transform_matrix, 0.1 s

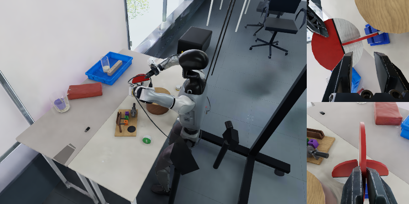R 340 -149 160, 67 57 -48, 62 -78 -5, 5. L 310 -29 151, 17 -78 -61, -14 59 -80, 25. Camera -102 813 966, 26 -66 -70, -93 -38 1
right matrix: 0.399 0.624 0.672 0.340 0.267 -0.780 0.566 -0.149 0.877 -0.046 -0.478 0.160; gripper: 0.005
left matrix: -0.975 -0.142 0.168 0.310 -0.220 0.588 -0.778 -0.029 0.012 -0.796 -0.605 0.151; gripper: 0.025

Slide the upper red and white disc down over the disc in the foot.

right matrix: 0.374 0.631 0.680 0.338 0.267 -0.775 0.573 -0.148 0.888 -0.032 -0.458 0.160; gripper: 0.000
left matrix: -0.976 -0.142 0.168 0.310 -0.219 0.589 -0.778 -0.029 0.011 -0.796 -0.606 0.151; gripper: 0.026
